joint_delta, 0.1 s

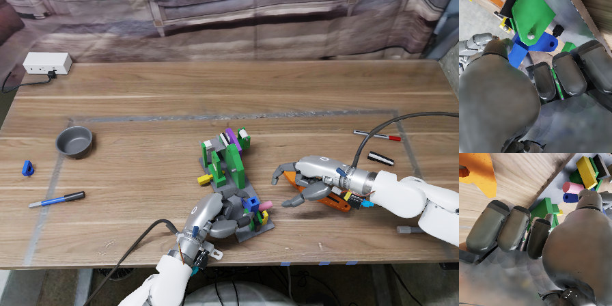R joints -39 -66 -46 -95 -3 29 11, 460 -114 86, -18 61 -77, -96 -29 -1, 52, tips -48 -131 237, -46 -195 238, -14 -141 137, 7 -140 130, 21 -146 122. L joints 72 25 29 -101 23 -12 16, 424 -32 76, 16 -87 -46, 98 19 -1, 20, tips -57 155 217, -58 185 218, -25 149 131, -6 151 126, 10 156 118. Camera 37 28 877, 57 -1 -82, -3 -100 0

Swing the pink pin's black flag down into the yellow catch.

R430430526398528384428504t500501500i500499500m500500500 L501500501499499499498480t500500500
